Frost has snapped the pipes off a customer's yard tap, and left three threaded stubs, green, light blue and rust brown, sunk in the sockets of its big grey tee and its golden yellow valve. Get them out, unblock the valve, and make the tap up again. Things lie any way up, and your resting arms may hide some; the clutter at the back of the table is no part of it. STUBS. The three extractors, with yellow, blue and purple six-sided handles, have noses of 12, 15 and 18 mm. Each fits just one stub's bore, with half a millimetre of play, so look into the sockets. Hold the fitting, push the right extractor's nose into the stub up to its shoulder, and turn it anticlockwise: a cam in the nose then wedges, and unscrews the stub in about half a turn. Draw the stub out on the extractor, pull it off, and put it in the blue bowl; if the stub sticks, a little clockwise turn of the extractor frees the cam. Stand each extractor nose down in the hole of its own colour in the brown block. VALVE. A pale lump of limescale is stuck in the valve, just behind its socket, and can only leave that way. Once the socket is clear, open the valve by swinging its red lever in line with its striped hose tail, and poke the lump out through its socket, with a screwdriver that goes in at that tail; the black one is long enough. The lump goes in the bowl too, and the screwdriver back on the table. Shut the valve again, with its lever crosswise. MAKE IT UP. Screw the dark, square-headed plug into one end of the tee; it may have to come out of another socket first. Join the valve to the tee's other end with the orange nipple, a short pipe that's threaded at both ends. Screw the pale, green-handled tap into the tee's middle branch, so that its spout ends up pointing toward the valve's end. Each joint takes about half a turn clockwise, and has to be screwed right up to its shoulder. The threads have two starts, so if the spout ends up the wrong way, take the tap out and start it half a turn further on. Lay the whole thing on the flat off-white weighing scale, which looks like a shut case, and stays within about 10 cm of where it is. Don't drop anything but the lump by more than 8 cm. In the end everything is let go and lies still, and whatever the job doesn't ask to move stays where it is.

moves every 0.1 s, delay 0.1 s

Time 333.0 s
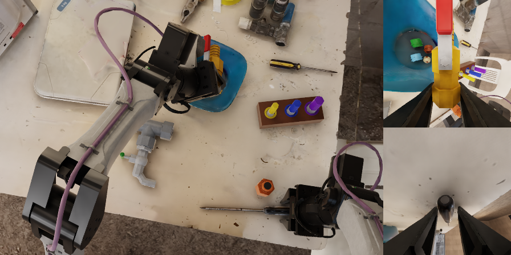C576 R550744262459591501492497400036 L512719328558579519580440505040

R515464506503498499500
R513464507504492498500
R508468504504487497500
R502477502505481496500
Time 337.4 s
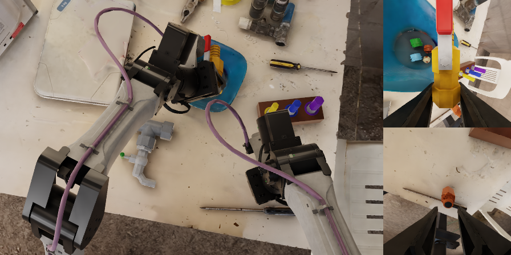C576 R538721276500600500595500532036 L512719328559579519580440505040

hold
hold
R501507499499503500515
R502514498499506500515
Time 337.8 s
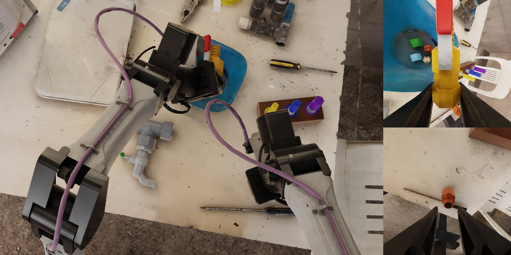C576 R538721276500600500595500532039 L512719328559579519580440505040

R502521497499506500508
R503526495498505500500
R503524495498504500500
R503521497499504500500
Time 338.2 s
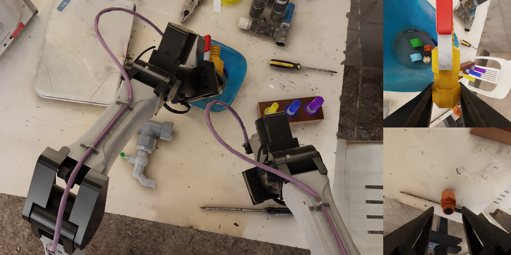C576 R538726276500600500595500530050 L512719328559579519580440505040

R502517497500503500500
R502516496499503500500
R503515495499503500500
R503515495498503500500
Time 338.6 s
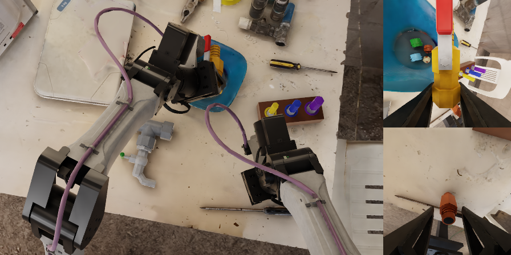C576 R538730277500600501596500530050 L512719328559579519580440505040

R503515494498503500500
R503515494498503500500
R503512493498503500500
R503509494498503500500
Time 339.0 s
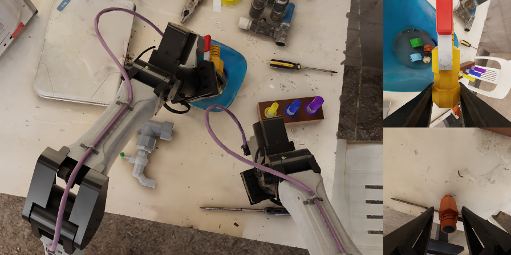C576 R538733277500600501596500529050 L512719328559579519580440505040

R503507494498502500500
R503506493498502499500
R503506492497502499500
R504506492497502499500
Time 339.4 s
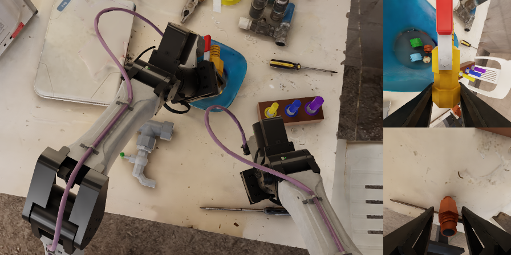C576 R538733277500600502596500529050 L512719328559579519580440505040

R504505493497502499500
R502503495
R501502497
R501501498
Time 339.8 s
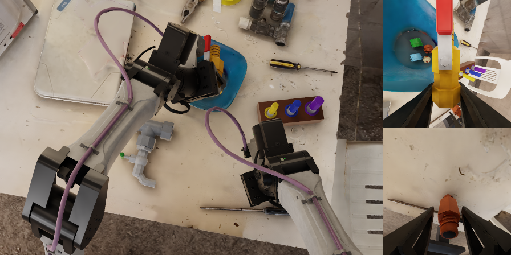C576 R538735275500600500596500528050 L512719328559579519580440505040

hold
hold
hold
R500500499500500500460
R500500499500500500460
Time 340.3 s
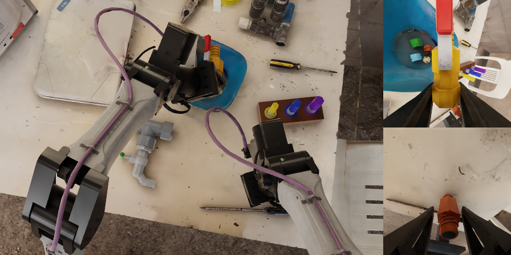C576 R539735275500600500596500528041 L512719328559579519580440505040

R500500499500500500469
R500500499500500501469
R500499500500500501469
hold
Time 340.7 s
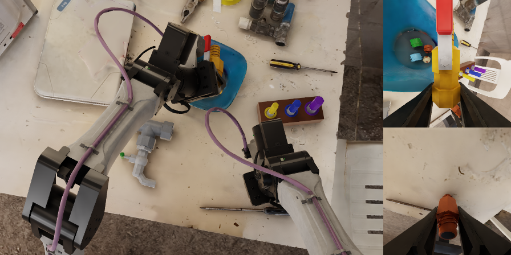C576 R539735275501600499596500528033 L512719328559579519580440505040

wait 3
R500489500
R500479500 L500501500
R500468499501499500490 L500501500
R499457503504498500490
R498457505510493499490 L500500500
R497464502513488498490
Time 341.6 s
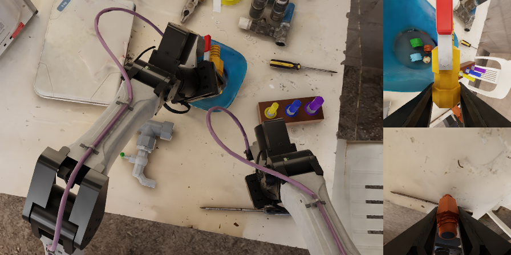C576 R539729273501600497596500528033 L512719328559579519580440505040

R498475496515483496490
R499485493517480494490
R499492500518479493490
R497493512521479493490
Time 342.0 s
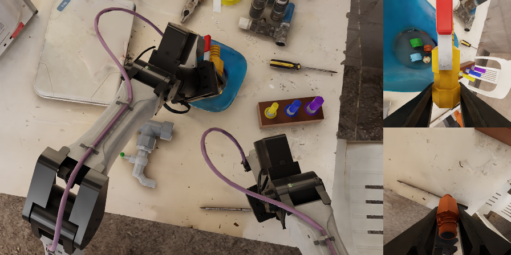C576 R539723268503600508591494541033 L512719328559579519580440505040

R493494528523479492490
R489495539525478492490
R486494545526478491490
R485492548527479491490
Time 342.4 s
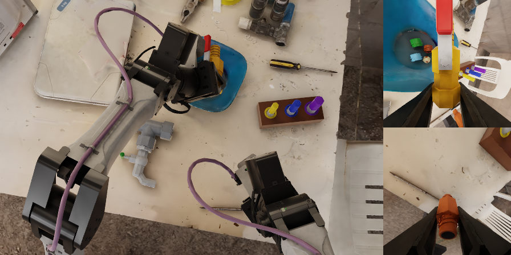C576 R538726270507597522580481557033 L512719328559579519580440505040

R483490547527480491490
R483488546527481491490
R481486545528482490490
R480484544528482490490
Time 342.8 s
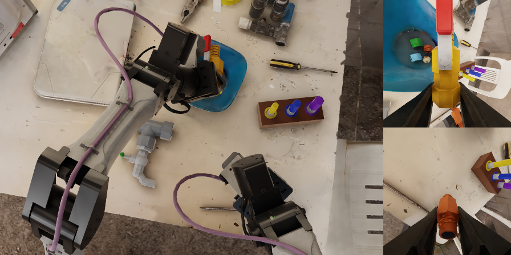C576 R534727277509591541564463568033 L512719328559579519580440505040

R479480543529483490490
R479477542529484490490
R478473540530485490490
R477470538531486490490
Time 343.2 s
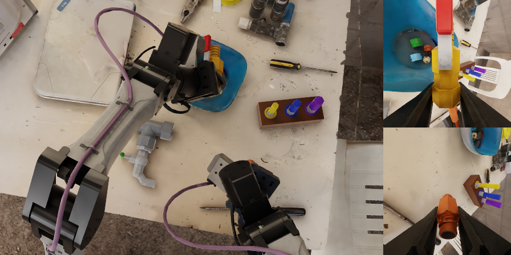C576 R530728284509581557546445570033 L512719328559579519580440505040

R477466535532487489490
R477462532534488489490
R477458529534489490490
R479455526534491491490
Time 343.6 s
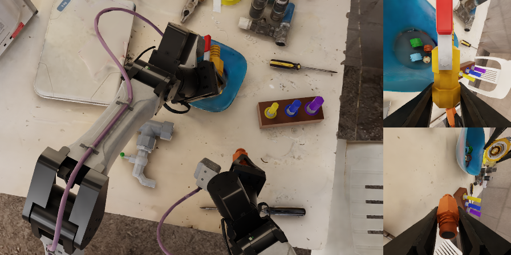C576 R525726288508568573525427564033 L512719328559579519580440505040

R478452526535493492490
R476449526536494492490
R473453533535496493490
R473456538532498495490
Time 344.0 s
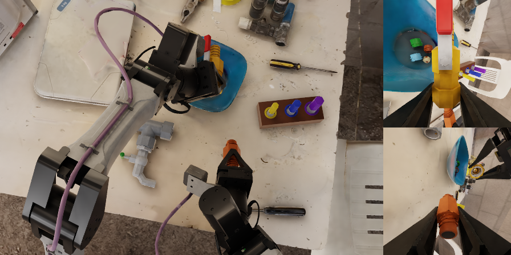C576 R519723291506550587506413549033 L512719328559579519580440505040

R474458539530500498490
R478454534527501502490
R478451533525501506490
R482454530523501507490
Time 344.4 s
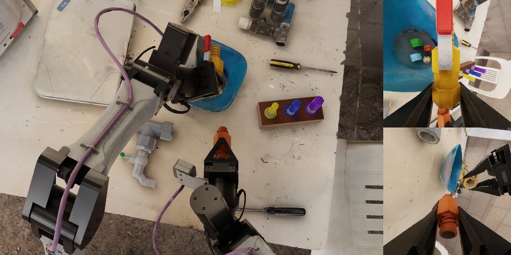C576 R515723298507537593493407537033 L512719328559579519580440505040

R484461527520502507490
R487466524517502507490
R489467522516502507490
R489466520516502507490
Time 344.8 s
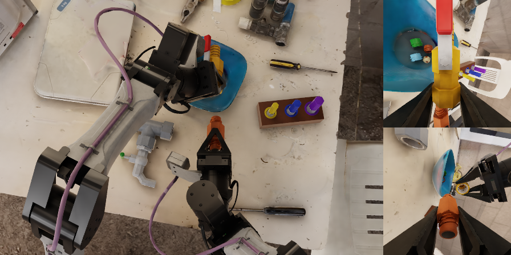C576 R512722303505530595491405530033 L512719328559579519580440505040

R491468520515502508490
R493469520514503508490
R494469519513503509490
R494469517512502509490
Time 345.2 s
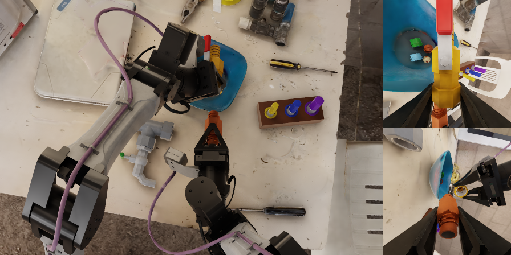C576 R511721306506527596491404527033 L512719328559579519580440505040

R494469514512502508490
R493470512511502508490
R492471511511501508490
R492471511511501508490
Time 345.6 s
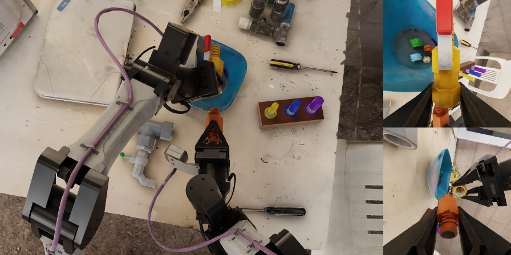C576 R511721307506526596491404527033 L512719328559579519580440505040

R492471511511501508490
R493473510510501508490
R496480507508501506490
R499487503506501504490
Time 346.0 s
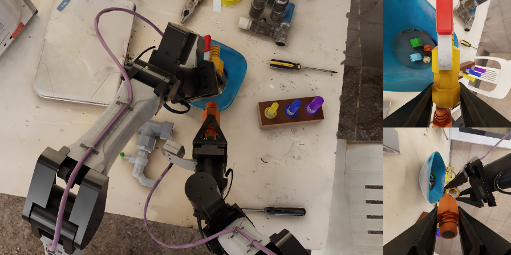C576 R509716309505521598495402521033 L512719328559579519580440505040

R500493501503501502490
R501497500
hold
hold
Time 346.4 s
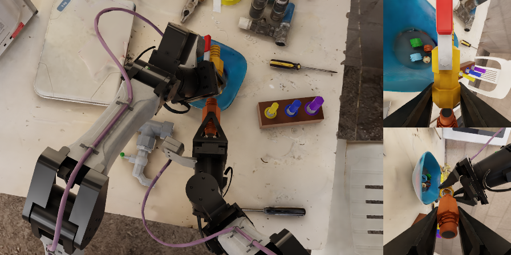C576 R509713310506517598498401517033 L512719328559579519580440505040

hold
R500502502
R500502504
R500503507500501500490
R500503509
R500503508
R500502506
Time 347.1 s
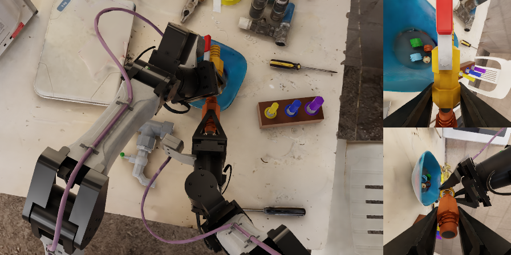C576 R509714311507517598498401517033 L512719328559579519580440505040

R500501505
R500500504
R500500503
hold
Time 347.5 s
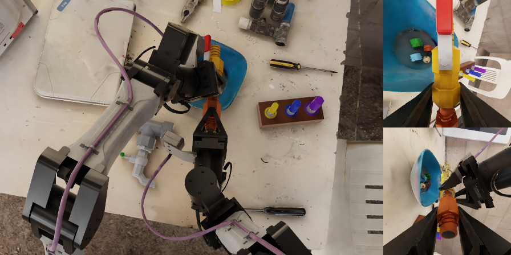C576 R510715312508517598498401517033 L512719328559579519580440505040

R498500501
R498500501
hold
hold
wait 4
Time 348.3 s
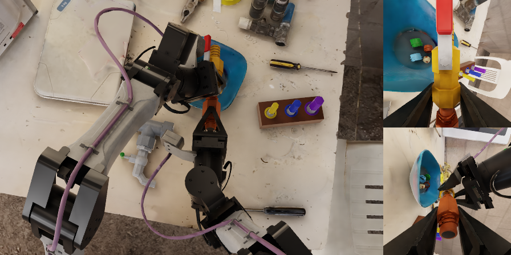C576 R509714313507516598498401517033 L512719328559579519580440505040

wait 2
R500501502
R500502503
R501502504499500500490
R501502503
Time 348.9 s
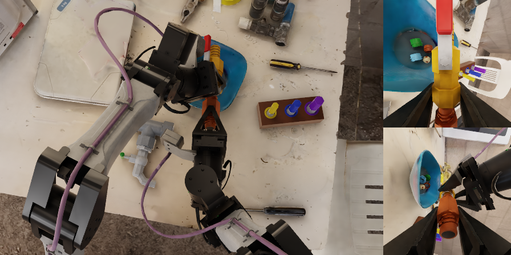C576 R509715313507517598498401517033 L512719328559579519580440505040

hold
hold
R500502499
R500502499
R500502499
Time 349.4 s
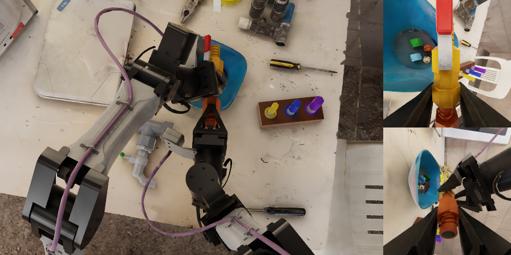C576 R510715314507517598499401517033 L512719328559579519580440505040

hold
hold
hold
hold
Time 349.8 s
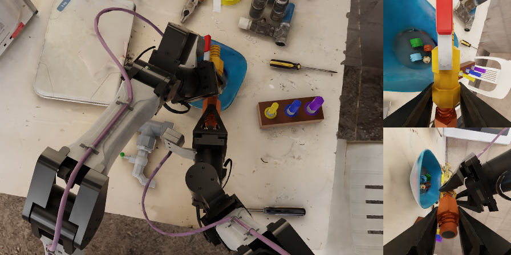C576 R510715314507518598498402518033 L512719328559579519580440505040

hold
R500499501
R500499503
R500499504
R500500506
R501501507499499497490
R501503506499499493490
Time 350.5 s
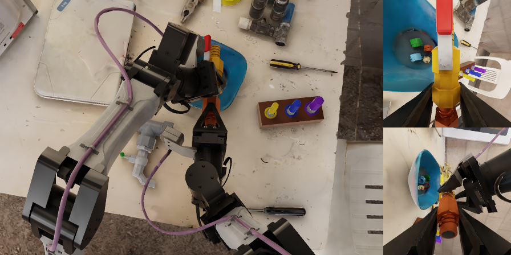C576 R509714315507517598499401517033 L512719328559579519580440505040

R501504505498498486490
R501504505498497480490
R501504505498496476490
R501504505498496474490
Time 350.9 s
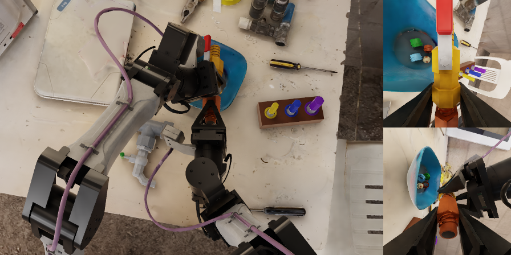C576 R510715316507518598488402518033 L512719328559579519580440505040

R501504505498495472490
R501503505498495472490
R501502506498495472490
R501502506498496473490
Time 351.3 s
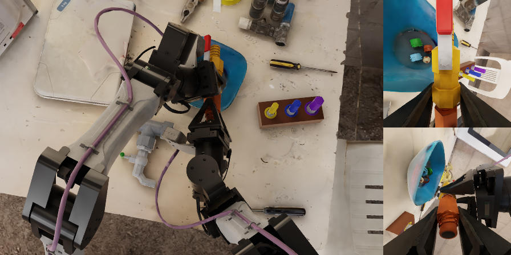C576 R510715318507518598464409519033 L512719328559579519580440505040

R500502505499496477490
R500502504499497482490
R500502502499498488490
R500501502500499493490
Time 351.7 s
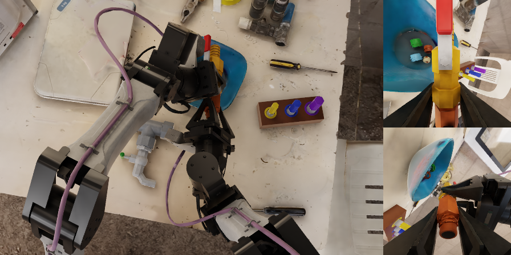C576 R510715318507518598446418519033 L512719328559579519580440505040

R500501502500499495490
R500501502500499496490
R500502502
R500501502
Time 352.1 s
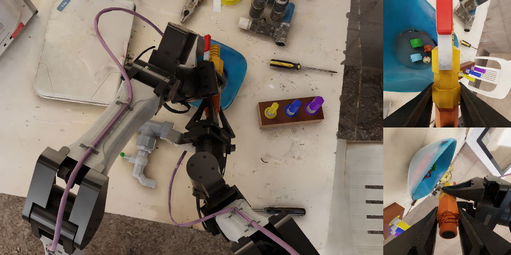C576 R510715319507518598442420519033 L512719328558579519580440505040

R501501501
R501501501
R502501500
R502501500
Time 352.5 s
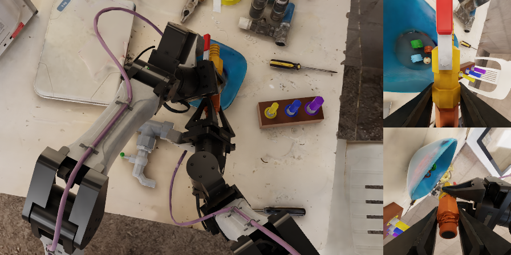C576 R510715319507518598441421518033 L512719328558579520580440505040

R501502500
R501502500 L500501498
L500501498
R501502500500504520490 L500501498
R501502500501507539490 L500501498
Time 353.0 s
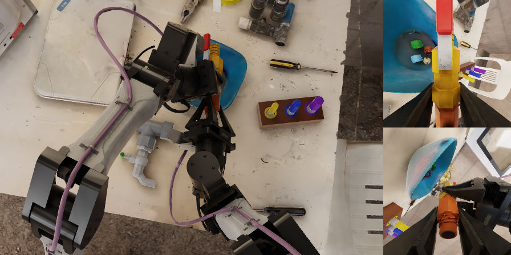C576 R510715319507518598443420518033 L512718329558579520580440505040

R501502500502510556490 L500501498
R501501501503511564490 L500501498
R500501501503512568490 L500501498
R500500501504512570490
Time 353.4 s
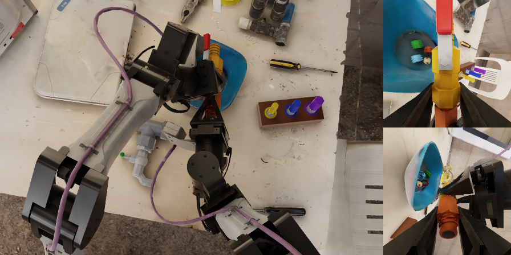C576 R510716319506518598495402518033 L512719329558579520580440505040

R500500501504513572490
R501500501504513573490
R500500501504513573490
R500499501504513573490
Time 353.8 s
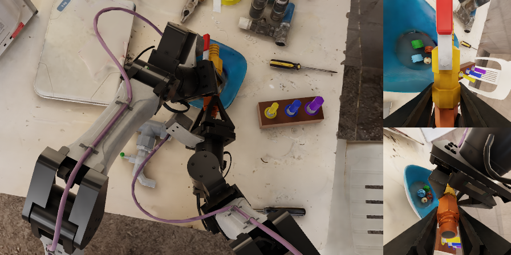C576 R510716319506518598551415512033 L512719328558579520580440506040

R501499501504513573490
R501499502504513573490
R501499502504513573490 L501500499499500499490
R500499502504513573490 L501500499499499497490
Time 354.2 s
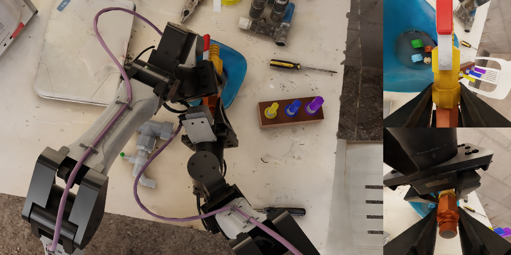C576 R510716319506518598594465500033 L512719328558579520580440506040

R501499502504513573490 L501500499499499493490
R501499502504513573490 L501500499499498489490
R501497502505514573490 L502497500499498486490
R501494502506514574490 L501493500500497484490
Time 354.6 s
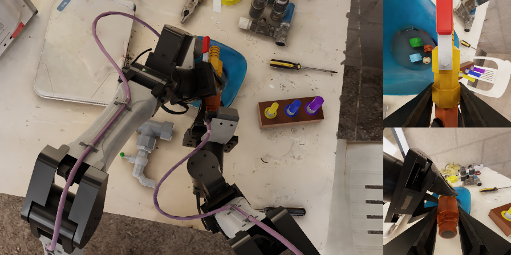C576 R510717320506519598594531488033 L512721328563576519576435507040

R501490503507515574490 L502489501500497484490
R501488503507516574490 L502487502501497483490
R502488504507516574490 L503487502501497483490
R502487504507516575490 L503486502501497483490
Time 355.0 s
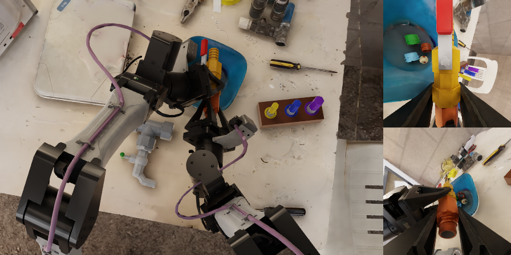C576 R510718319506521598553582479033 L512722328572567519566426510040

R502487504507516575490 L503486502501497483490
R502487504508516575490 L503485502501497482490
R502486504507513555490 L503484503502498486490
R502485504506509536490 L503484503503499490490
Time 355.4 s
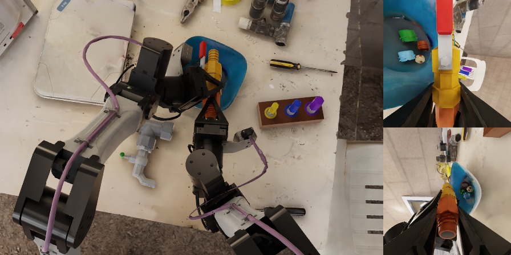C576 R510719319506522597488597479033 L512722327580557521555418514040

R503485504505507520490 L502484503504500494490
R503485504505506514490 L502484503504500495490
R503485504505505511490 L502484503504500495490
R503484504505505510490 L502484504504501495490
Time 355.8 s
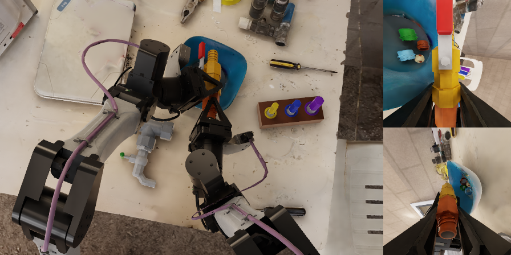C576 R510719319506522597473594480033 L512722327581555521553417515040

R503485504505505510490 L502484503504501495490
R503486503505505509490 L503485502504501496490
R504487502504504509490 L504487501503501496490
R505490501503504508490 L504490501502502497490
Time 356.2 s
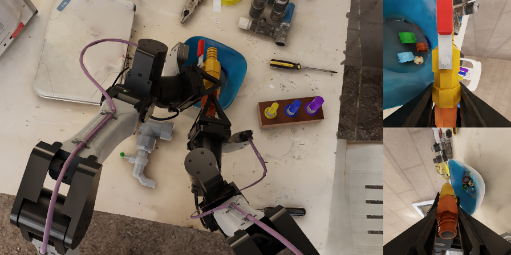C576 R509718320506521598472594482033 L512721328581554523552416514040

R505492501503504508490 L504492500501502497490
R504494501502503508490 L503494500
R504495501502503508490 L503495500
R503496500502503508490 L502496500
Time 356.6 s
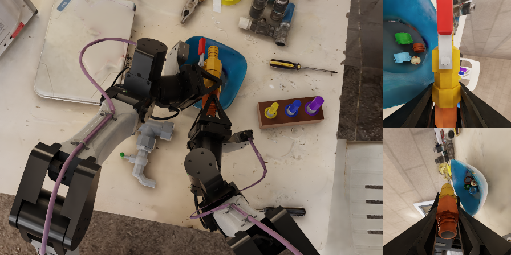C576 R510717320507519598472594483033 L512719328582552523550415512040

R502497500502502508490 L502497500
R502497500502502509490 L501498500
R502498500501502509490 L501498500
R502498500501502509490
R501498500501502509490
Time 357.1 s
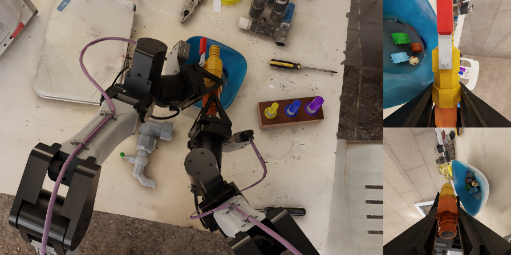C576 R510716320508519598472595484033 L513718328583551523549414512040

R501499500501501509490
R500500500501501509490
R500501500501501509490
R500501500501501509490
R500501500501501509490
R500501500501501509490 L499502499
R499501500500501509490 L499502499
R499502500500501509490 L499502499
